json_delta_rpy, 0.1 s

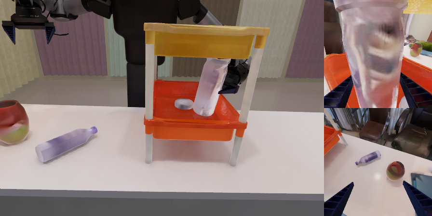R 334 -408 331, 71 32 -62, 40 -92 -1, 103. L 411 263 197, 69 -72 -3, -71 -69 18, 85. Camera 1118 51 412, -92 4 -40, 3 100 4

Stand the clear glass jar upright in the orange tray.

{"left": {"position": {"x": -0.6, "y": -1.3, "z": -0.7}, "rotation": {"roll": 1.0, "pitch": -1.2, "yaw": -0.2}, "grip": 0.43}}
